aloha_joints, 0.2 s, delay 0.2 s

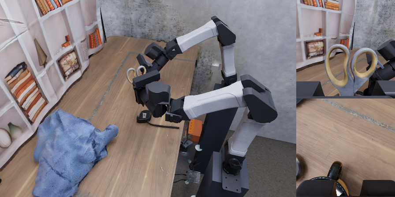R joints 18 109 80 -22 -8 -9, 441 -90 82, 55 32 -77, 50 -86 0, 7. L joints 1 88 55 31 51 -5, 428 125 247, 64 -76 -2, -76 -64 10, 24. Camera 228 751 807, 18 -71 -68, -97 -25 0
[0.024, 1.532, 0.963, 0.542, 0.892, -0.081, 0.33, 0.312, 1.897, 1.401, -0.391, -0.139, -0.164, 0.10]

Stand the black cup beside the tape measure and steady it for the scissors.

[0.024, 1.532, 0.963, 0.542, 0.892, -0.081, 0.00, 0.331, 1.848, 1.342, -0.323, -0.133, -0.141, 0.00]
